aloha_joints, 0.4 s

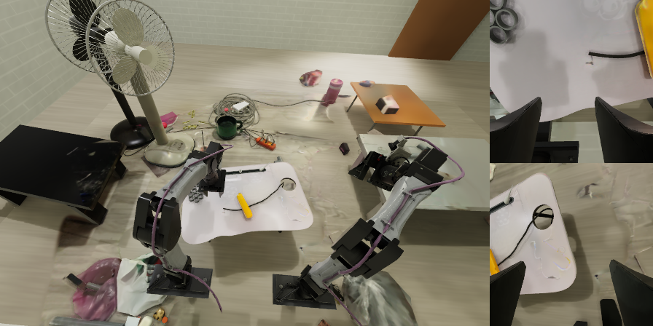R joints -45 94 102 -62 -43 -16, 336 -410 548, 78 18 -59, -6 -93 -36, 87. L joints -14 94 78 -60 -2 -15, 307 152 385, 24 -3 -97, 2 -100 3, 54. Camera -129 11 1126, 64 2 -77, 7 -100 3
[-0.237, 1.642, 1.368, -1.053, -0.030, -0.255, 0.62, -0.778, 1.644, 1.787, -1.089, -0.747, -0.287, 1.00]

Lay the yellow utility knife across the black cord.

done
